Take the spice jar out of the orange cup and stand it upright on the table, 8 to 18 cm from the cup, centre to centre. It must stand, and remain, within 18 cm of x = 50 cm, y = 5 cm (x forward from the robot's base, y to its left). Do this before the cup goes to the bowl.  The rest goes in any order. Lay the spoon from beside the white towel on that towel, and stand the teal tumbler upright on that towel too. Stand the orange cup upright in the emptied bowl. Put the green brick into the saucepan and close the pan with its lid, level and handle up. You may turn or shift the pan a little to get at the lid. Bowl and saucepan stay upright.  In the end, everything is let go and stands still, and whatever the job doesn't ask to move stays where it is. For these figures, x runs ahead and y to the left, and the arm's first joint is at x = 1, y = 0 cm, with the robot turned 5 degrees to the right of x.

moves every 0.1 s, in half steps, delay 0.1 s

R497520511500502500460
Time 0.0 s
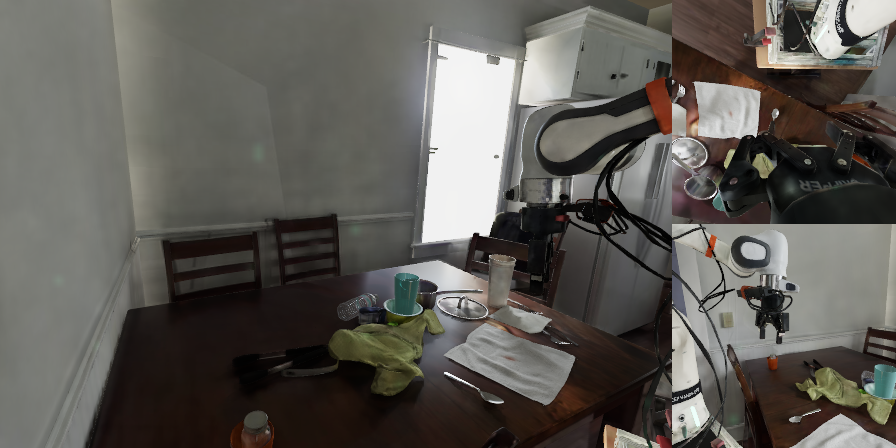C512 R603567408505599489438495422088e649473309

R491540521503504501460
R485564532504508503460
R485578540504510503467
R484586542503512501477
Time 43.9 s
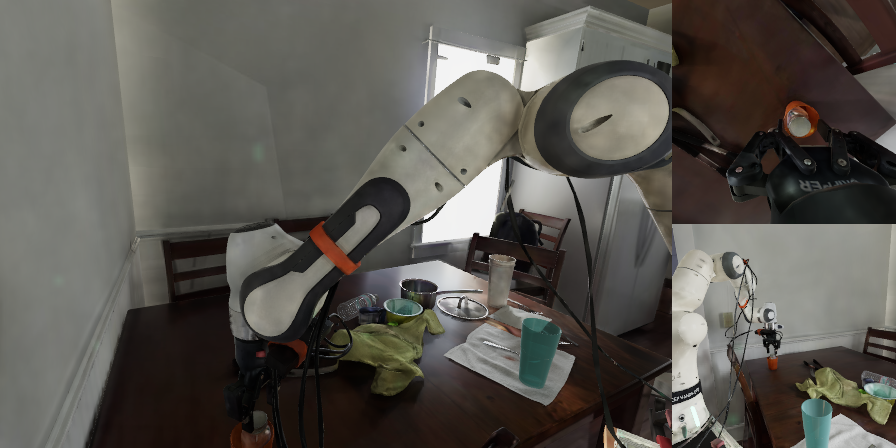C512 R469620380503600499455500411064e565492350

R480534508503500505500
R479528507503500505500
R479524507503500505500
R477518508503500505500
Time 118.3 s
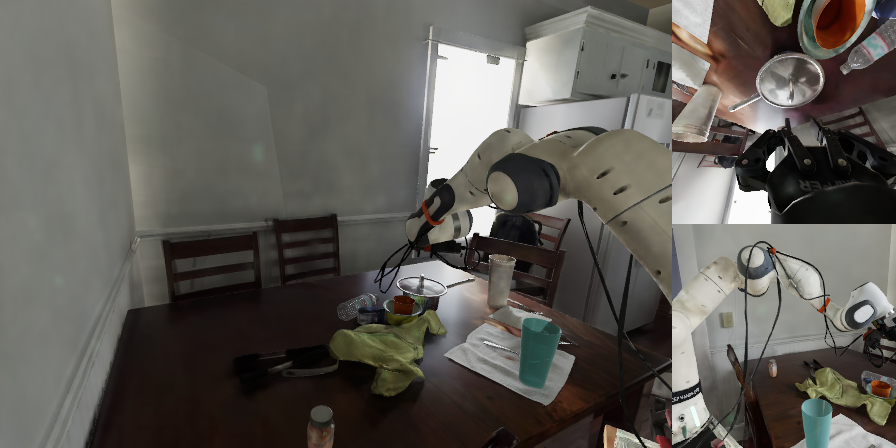C512 R584592542508581558401498517041e590505395

R506498468496494497500
R506498472498494496500
R504494473498494496500
R501496477
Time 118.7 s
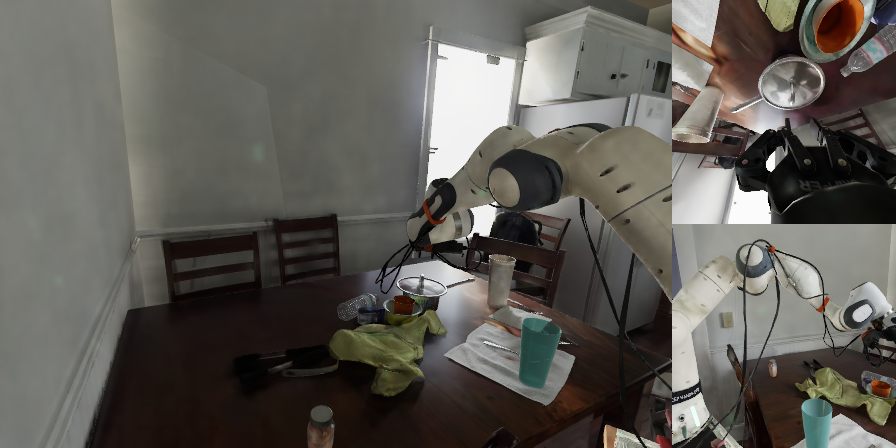C512 R585592541509581558401499516041e591504394

R501500479
R500504487
R501506493
R502506499
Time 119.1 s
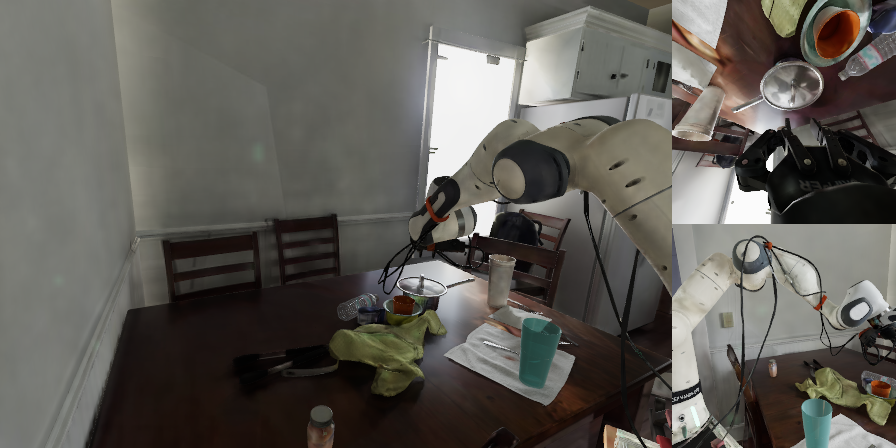C512 R585591538508581557401500515041e591501392

R502504504
R501502506
R501500506
R501500506
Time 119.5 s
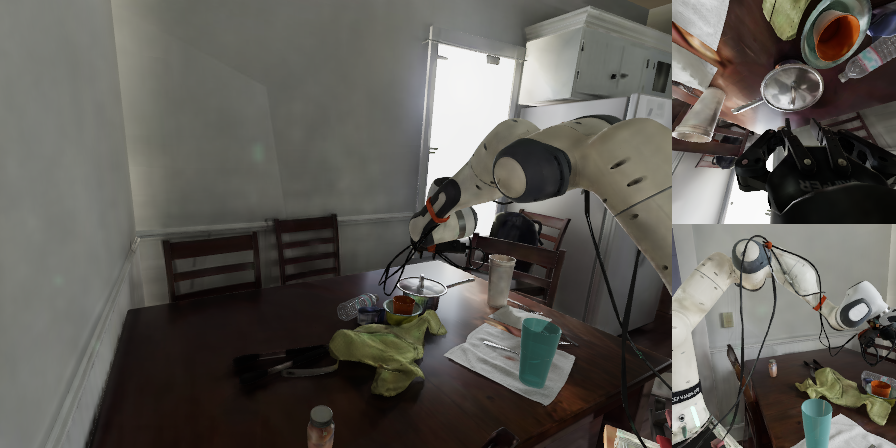C512 R585591537508581557401500515041e591501392

R501500506
R501500506
R501500506
R501500506
R499500507
R499500507
R498500505
R498502505
R498504505
R499504503
R499504503
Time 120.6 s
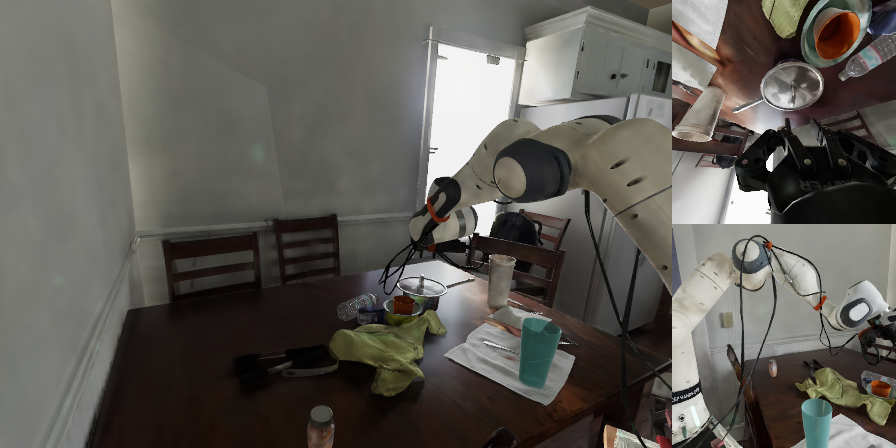C512 R585591538508581558401500514041e591501392

hold
hold
hold
hold
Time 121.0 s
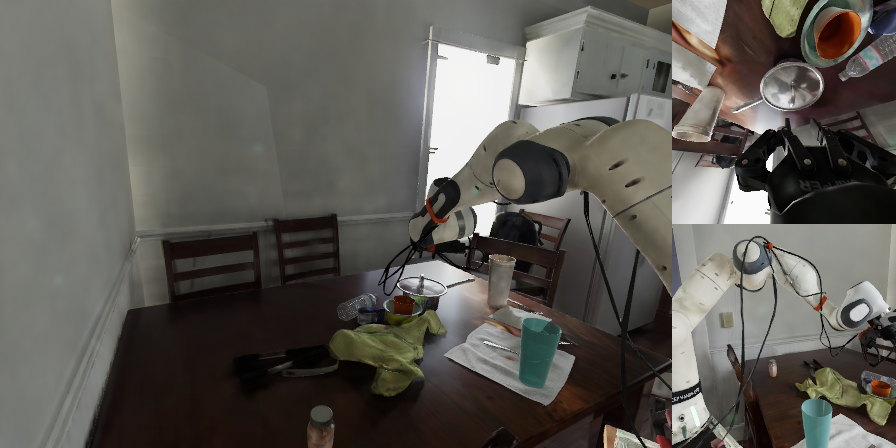C512 R585591538508581558401500514041e591501393

hold
hold
hold
hold
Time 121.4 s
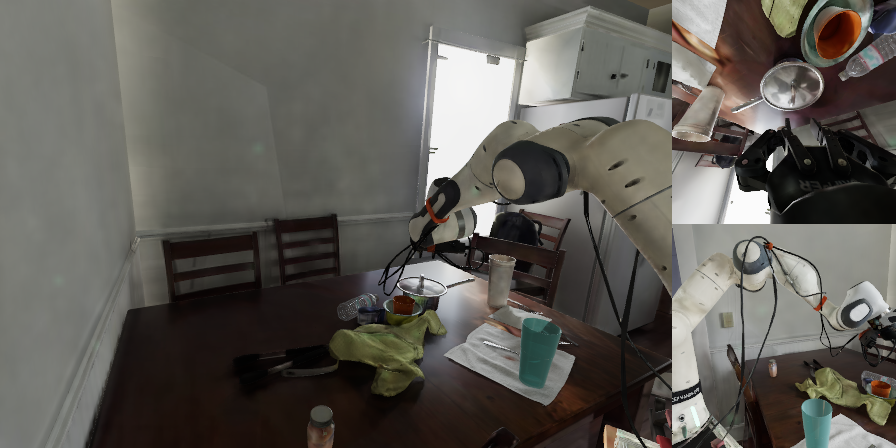C512 R585591538508581558401500514041e591501393

hold
hold
hold
hold
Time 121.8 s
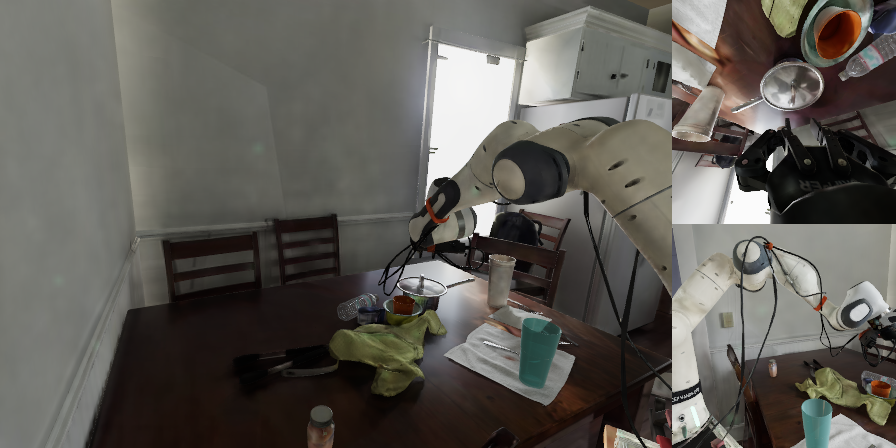C512 R585591538508581558401500514041e591501393

hold
hold
hold
hold
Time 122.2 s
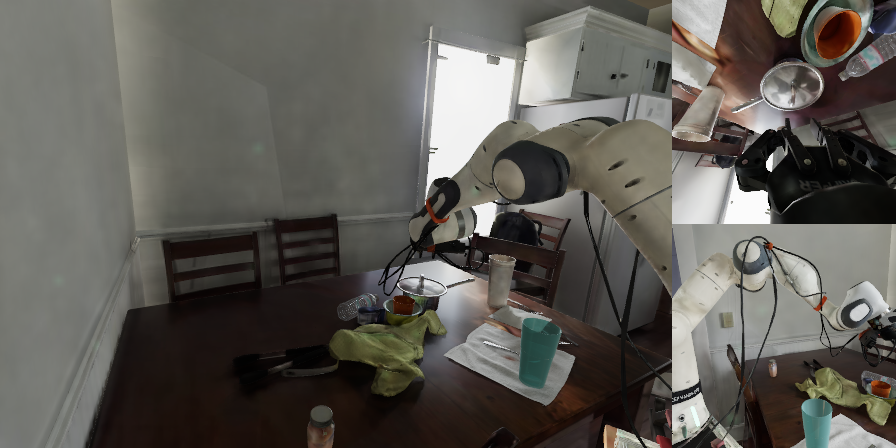C512 R585591538508581558401500514041e591501393

done
